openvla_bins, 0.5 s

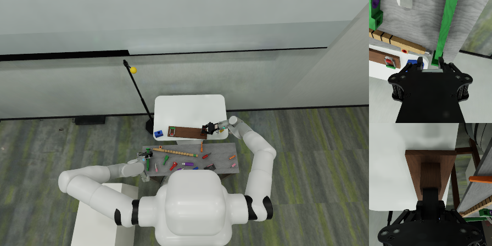R 150 50 1348, -69 23 69, -7 92 -38, 24. L -253 210 1291, 11 -17 98, -97 20 14, 29. Camera 1368, -2 -38 -93

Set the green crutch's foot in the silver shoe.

128 128 128 128 128 128 0 119 131 132 133 108 148 106
